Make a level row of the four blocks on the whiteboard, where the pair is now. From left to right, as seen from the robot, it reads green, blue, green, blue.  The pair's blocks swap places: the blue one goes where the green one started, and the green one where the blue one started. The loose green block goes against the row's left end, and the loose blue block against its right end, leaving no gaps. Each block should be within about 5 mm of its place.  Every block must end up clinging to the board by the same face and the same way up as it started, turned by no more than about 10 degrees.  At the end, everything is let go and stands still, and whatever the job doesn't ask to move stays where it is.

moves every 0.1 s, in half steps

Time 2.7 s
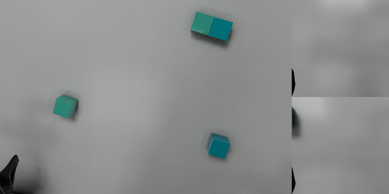C571 R561666240523549584596505471100 L410669275514555582599496486100

R497478505499494494464 L500500502498500499465
R495458512496486491464 L499500504495502497465
R493434520494478485478 L500502506493502496478
R491422529493474481500 L500502508490504494495
R491424531493474479500 L501500510490502494500
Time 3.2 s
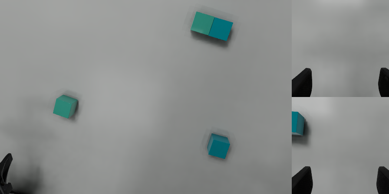C571 R561658242518549585598498480064 L410669276517557581598493484065

R491424535493472479500 L502498516488504495500
R492426539491472480500 L503494520486504493500
R492430541491472482500 L505490521488504493500
R492434548493472481500 L511488526488504495500
R491434552495472481500 L518486530490504494500
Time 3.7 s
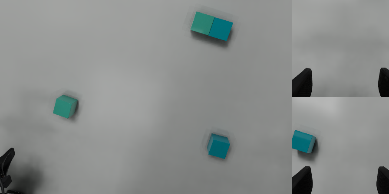C571 R559641251509551586598482501064 L412670280524563574597488480065

R493440551495474481500 L521484532490504494500
R490440558495472479500 L527480532495504495500
R489442563495472479500 L531478531497504495500
R489448563495472481500 L532480529
R488452567495472481500 L536478526500504494500
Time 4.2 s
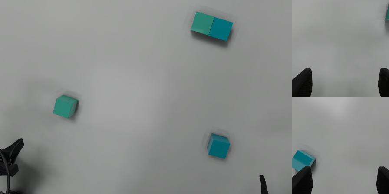C571 R558629262501552585594470518064 L417667285529565570596484476065

R487454571496472478500 L539476523503504495500
R489458569496474478500 L542474520502506493500
R490464573496474478500 L546472519504506493500
R488466575496474478500 L548472517504508493500
R485470576499474480500 L547472513506508492500
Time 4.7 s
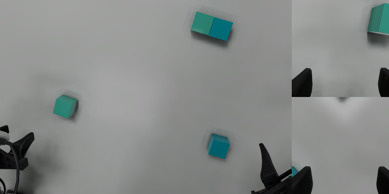C571 R555619278492554584582457536064 L425664288534564569594481471065

R479476578499472480500 L548472510506508492500
R475478581499470480500 L550472508506506492500
R475480579499472482500 L547474506506504492500
R471488582499472482500 L540476504506500492500
R468492583501472481500 L538476505506500492500
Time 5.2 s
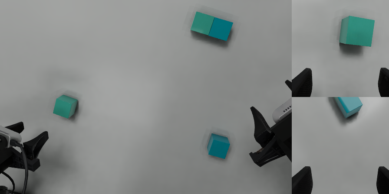C571 R551616295484557581567447551064 L435661288542560568590478464065

R467492581501472481500 L538476503506502492500
R463498582501472481500 L541478500506504492500
R461502580501470481500 L545482499508504492500
R460506578504470483500 L547484498508504492500
R458512577504472483500 L536496503512500497500
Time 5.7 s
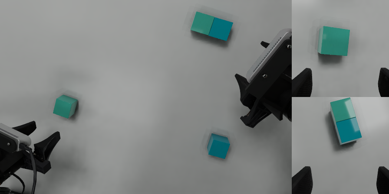C571 R544616312476558578549438562064 L443658288547555569588474460065

R455516576504472483500 L527508508513498501500
R458516569504474484500 L519516512513496503500
R466512552503480489500 L513516511511496503500
R471512540502484491500 L510512508509498504500
R473510532502486493500 L510510506507500504500
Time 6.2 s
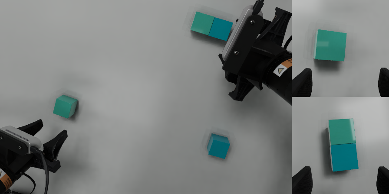C571 R538619323470559575534433566064 L445660290545551573589478460065

R474510527502488493500 L508508506507500504500
R477512524500488494500 L507508504507500502500
R481508521501490496500 L505506505505498503500
R486508516501492496500 L503506505
R485508514500494498500 L505506503
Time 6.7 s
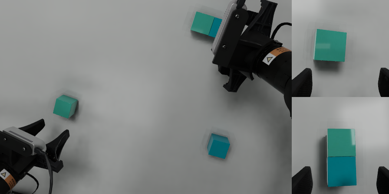C571 R534621328468559574526431567064 L446662290545549575589480460065

R485506514501494498500 L503506503505498503500
R485506514501492498500 L503506505505498503500
R488504511500494498500 L501504506505498503500
R491502506 L503502503
R492502502 L502502501
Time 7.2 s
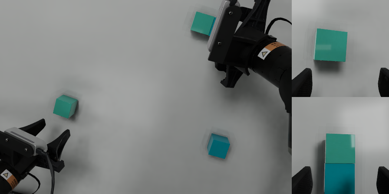C571 R533622331467559573523430567064 L446663290544549575590481460065

R494500500
R496500501
R496502501
R496502501
R496504501
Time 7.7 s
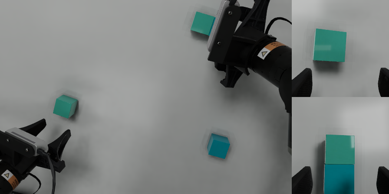C571 R532622330466559573523430567064 L446663290544548576590481460065

R496504501
R496504501
R496502501
R496504501
R496504501
R496504501
R488512511 L501502510505498505500
R479520522496502501500 L501504518513496509500
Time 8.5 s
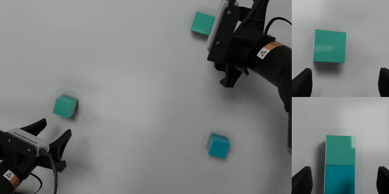C571 R531623331466560573523430568064 L446663291543548577590484460065

R472530534494504501500 L502508531522492515500
R470534545492506500500 L502510539527490518500
R477534545492506500500 L502510541529490517500
R482534542492506502500 L504508538527490516500
R488536532492504502500 L508514539521494511500
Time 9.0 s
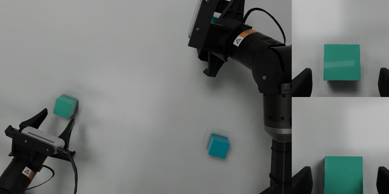C571 R526630339467563570524434571064 L446666299531537587594503465065

R493532529494502501500 L509520543517494508500
R496526524 L510524541507498504500
R497522519 L513526536
R497514513498502500500 L511520526
R497508511 L509516518
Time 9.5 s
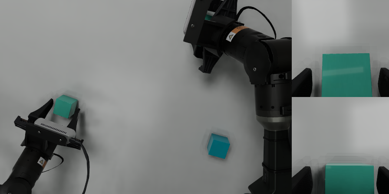C571 R525635342468565568525436573064 L448670306528534590594509467065

R499504511 L504508509
R500502506 L501504504
R499500504500500500460 L499502502500500498460
R501498504500500500460 L499502502500498498460
R501498504500500500460 L499502502500498498460
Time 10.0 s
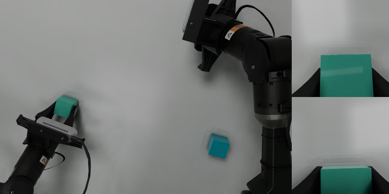C571 R525635343468565569525436573041 L449671307529533590594508467040

R500502502500500500460 L498500500500498498461
R500502502500502500460 L497500503500498498461
R500502502500502500460 L497500503500498500461
R492486492502500501490 L496478493
R481470482505498503490 L498458484
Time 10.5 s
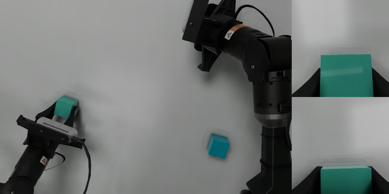C571 R524635343467565568525436573041 L449671306529534589594509466040

R473472459 L522446490
R468474440 L543434499499496496490
R468474434507502502490 L555438504500496492490
R482488437507504502490 L566450508499496496490
R495508439502504501490 L573460510
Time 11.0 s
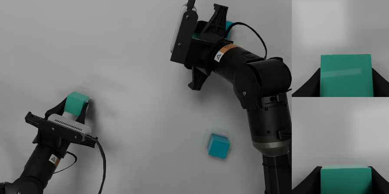C571 R519633332466565568524436573041 L458661305529533590594509467040

R503520439500504500490 L578464513
R532516455 L580462514499498496490
R557508471 L580462514
R576502482 L580462514
R583500487 L578462515499496496490
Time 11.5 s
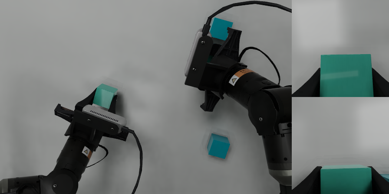C571 R527638322467567567524438574041 L477655309528534590594509467040

R583502487 L578462515
R581502487 L578462515
R581502485 L578462515499498496490
R578504484502500500490 L578462515
R578508482 L578462513
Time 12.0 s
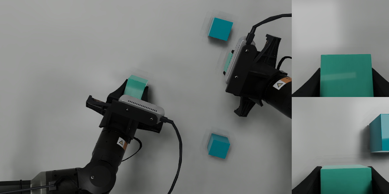C571 R543639321468565569525436572041 L493649311528533590594508468040

R571508480 L578462513499498496490
R567508481 L578460513
R563508480 L578460515
R540504486 L575458520497500497490
R516502490 L569460526495502497490
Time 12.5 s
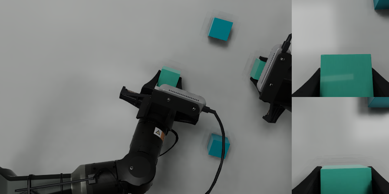C571 R558641318468565569525436572041 L511643314528533590594508468040

R502500493 L559462528495502497490
R497500495 L540468527
R497500495 L523472531494502500490
R497500495 L509474535494504500490
R497500495 L503474536493504498490
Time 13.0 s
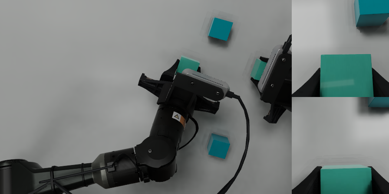C571 R558641318468565569525436572041 L520639320529537588594508466040

R497500495 L502474532495504497490
R497500495 L506476525497506495490
R497500495 L507476521497508495490
R497500497 L509476518497508495490
R499500496 L509476518497506495490
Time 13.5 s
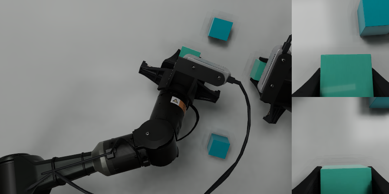C571 R558641318468565569525436573041 L521638324531539587593507464040

R499498496 L509476518497506497490
R499500496 L505478513499504496490
R499500496 L502480508499504496490
R499498496 L500482506500502494490
R499498496 L499480504500502494490
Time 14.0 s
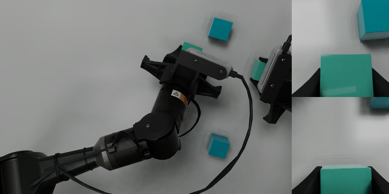C571 R558641317467565569525436573041 L522638326531541586593508463040

R499498496 L499480504500502494490
R499498496 L499480504500502494490
R499498496 L499480504500502494490
L499480504500502494490
L499480504500502494490
L500482502500502494490
L500486502
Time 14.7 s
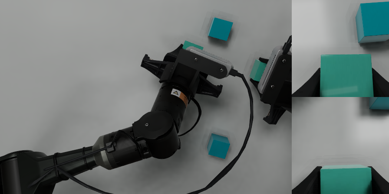C571 R558640317467565569525436573041 L522637326532541586592506462040

L498490500
L498490500
L498492500
L498492500
L498492499
L498492499
L498492500
L498492500
L498492499
L498492499
L498492500
R499504504497500503490 L493486520503498497490
R501508510 L490482542505496497490
R502512514495502503490 L487478563508492498490
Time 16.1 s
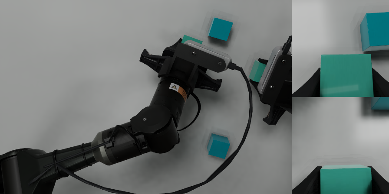C571 R557641317466565568525437573041 L521634330532538587593505464040

R503512518495502503490 L488480573510490499490
R501514520 L490486567508492500490
R503514518 L492488558508494500490
R503514518 L494492543506496499490
R503512518 L496494532506498499490
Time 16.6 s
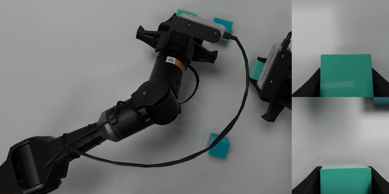C571 R558643319466567566527439575041 L519632343527534590595506469040

R503512518 L501498520
R502510516 L503500514502498500490
R502508516 L502502510
R502510516 L502504508
R502512516 L498508507
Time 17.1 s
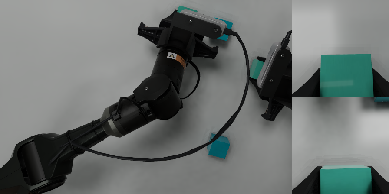C571 R558644320466567566527440575041 L520633345526533591595506470040

R502512516 L498508507
R500512515 L500508508500498500490
R500510515 L500510508
R499508513 L502512508
R499508513 L500508506500498500490
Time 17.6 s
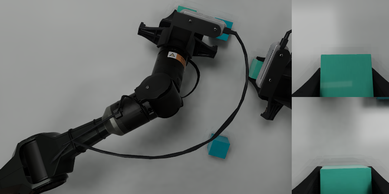C571 R558646320466567566527440575041 L519634347525533591595507471040

R499508513 L501506506
R501508512 L501504504
R501508512500502500519 L501506504500498502519
R499508513500502500519 L501506504500500502519
R499508513500502500517 L499506502499500502517
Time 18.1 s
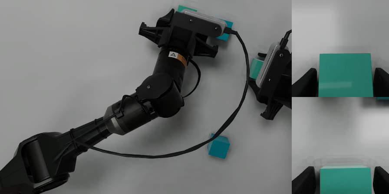C571 R558646320466567566527440575058 L520635347525533591595507471056

R501508510 L499504502
R501508510
R501508510
R501508510
R504494499502502500500 L494490485
R505478486 L492478467
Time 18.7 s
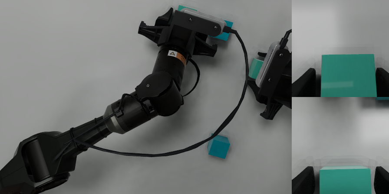C571 R558645320466567566527439575059 L519635347525534591595507471058

R508450465506500499505 L481456441
R505422447508500498505 L470432417
R485418473509498496500 L444434436504498499500
R463426509510496498500 L422444462
R457446532508494498500 L416462487504496499500
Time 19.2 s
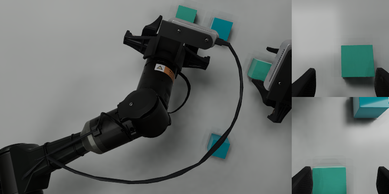C571 R557633316467563570527435571063 L513626336525534591595508471058

R449462542506494499500 L416476495
R444470547504494499500 L414484495
R446474545504496499500 L417488492
R446472541504496501500 L416494488
R447474536506496500500 L414500485
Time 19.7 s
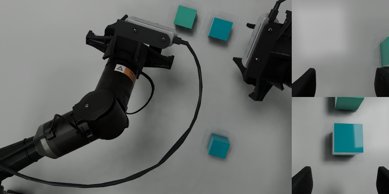C571 R545625325463560572524432569063 L496623335523534591596508472058

R450476531506498500500 L419506484
R468486521 L420512479
R487494514 L426516478
R501498510 L433516480
R502498510 L448512484
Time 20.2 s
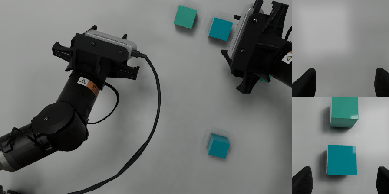C571 R539623328462558572523431568063 L480627331524534591596507472058

R502498508 L459510486
R502498508 L465510486
R502498508 L470510489
R502498508 L473508490
R502498508 L477506491502502500500
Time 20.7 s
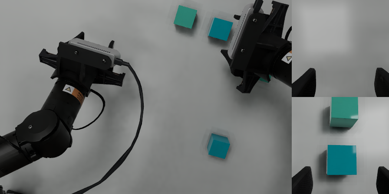C571 R539623328462558572523431568063 L473629329524533591596507472058

R502498508 L480506493
R502496508 L482506492
R501496506 L482506492
R500496502 L482504492
L486500495
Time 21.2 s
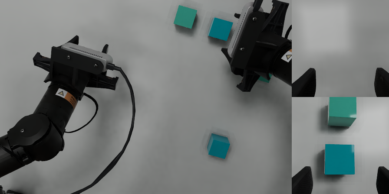C571 R539623329462558572523430568063 L470631328525533591596507472058

L491498496
L495498497
L495498497
L495498497
L495498497
L495500497
L495498497
hold
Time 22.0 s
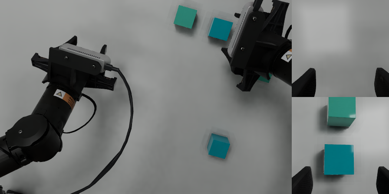C571 R539622329463558572523430568063 L469631327525533591596507472058

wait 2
R478502510499496502510
R457502519499494504510
R435506529498492507505
R424512534496492509500
R430512533494492510500
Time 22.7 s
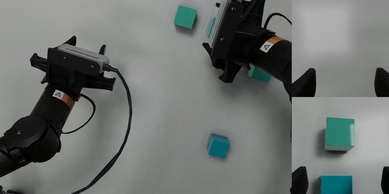C571 R529622334457556571523431569073 L469631327525532591596507472058

R433518538494494510500
R434524542494494508500
R456524528493496504500
R472536528492496502500
R487546528492498500500
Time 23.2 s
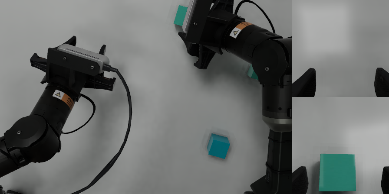C571 R518626342453555569524433570073 L469631327525532591596507472058

R493536520494498500500
R493534520494498500500
R491528521
R493518514
R494518510
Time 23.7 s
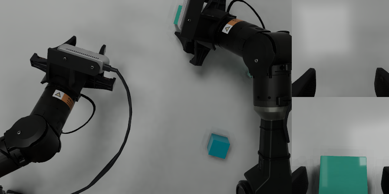C571 R517633346453558567524436573073 L469631327525532591596507472058

R494512508498500500500
R495506505
R497506503
R498504500498498500460
R500504500498498500460
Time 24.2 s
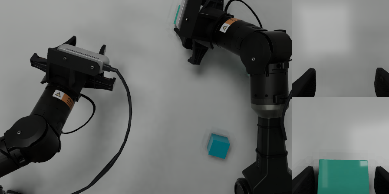C571 R517633347453558567524436573059 L469631327525532591596507472058

R500504500498500500460
R501506498498500500460
R501506498498498500460
R501506498498498500460
R502490483
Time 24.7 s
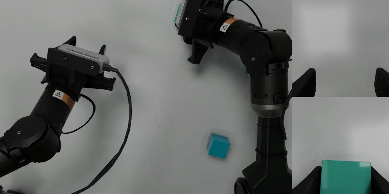C571 R517633347453557567524435572042 L469631327525532591596507472058

R504472468500500500490
R503474470
R504476474
R502484483
R499498488
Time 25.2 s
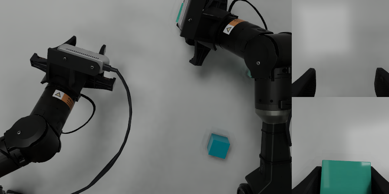C571 R517629345453556568525434571042 L469631327525532591596507472058

R499502490
R499502490
R499502490
R500502492
R502502491
R500500492
R500500492
R501500489
R500500492
R500502492
R500508494
R498518499495498497490
R499522502495498497490
R498520509
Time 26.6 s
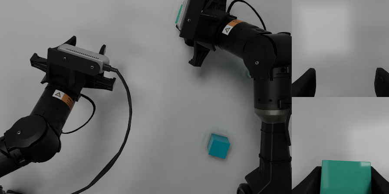C571 R517631345453557567525436572042 L469631327525532591596507472058

R498520509
R498518509
R500514506499498496490
R501510506
R501508504
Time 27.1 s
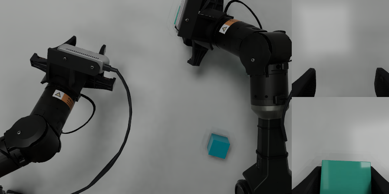C571 R517634346453558566524436573041 L469631327525532591596507472058

R501510504
R501510504
R501510504
R500508502500498498519
R502510501498498499519
R502510501498498499517
R502508501
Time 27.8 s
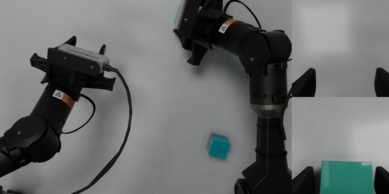C571 R516635347453558566524436573059 L469631327525532591596507472058

R502506500
R501504498
R503506497
R506490484500498498500
R510476468502496500500
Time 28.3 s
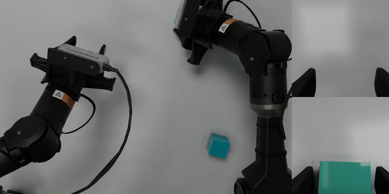C571 R517634346453558566524436573060 L469631327525532591596507472058

R523450445504496499500
R535426427508496500500
R557436434508500498500
R568462445505502495500
R568490460500504494500
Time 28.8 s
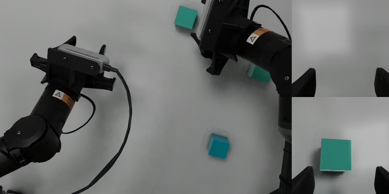C571 R524622337453554570523431569060 L469631327525532591596507472058

R555506471497502495500
R543506474497502495500
R535502476
R531502476499500496500
R525502477
